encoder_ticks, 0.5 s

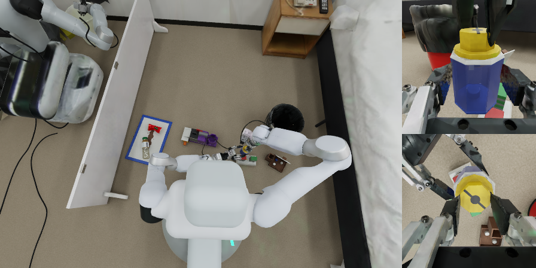R joints 51 39 -118 107 71 -42 -14, 365 -279 240, -1 3 -100, 89 -46 -3, 37. L joints 22 -78 71 -65 -39 -31 -7, 365 -274 202, 35 -93 -8, -93 -36 0, 58. Camera 29 30 1491, 32 1 -95, 5 -100 0
2624,2491,700,3263,2850,1574,1889,37,2304,1159,2854,1303,1600,1692,1965,58

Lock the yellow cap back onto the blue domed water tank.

2622,2487,701,3264,2852,1575,1900,56,2305,1156,2853,1309,1601,1684,1970,17
